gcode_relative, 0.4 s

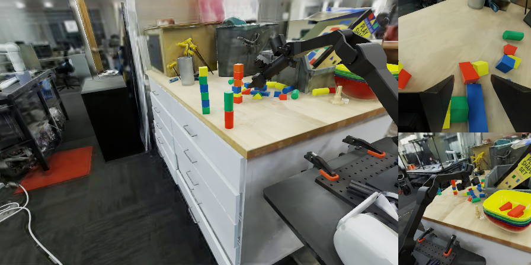R 641 -25 54, 72 32 -62, 50 -85 15, 58. Camera -100 582 295, 82 -34 -47, -42 -91 -7

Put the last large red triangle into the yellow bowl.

G91 G1 X12.3 Y5.5 Z-21.1 A0.0 B0.0 C0.0 S58.5
